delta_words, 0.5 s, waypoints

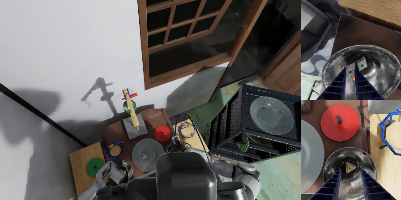R 157 1255 275, -19 86 47, 93 0 38, 39. L -200 1312 105, 0 100 0, -65 0 76, 18. Camera 1342, -1 89 46, 100 1 0

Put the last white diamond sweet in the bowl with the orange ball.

R left 41 up 7 near 10 tipnear 3 ccw 7 tipleft 1 open 1 L up 11 away 1 tipaway 0 open 13
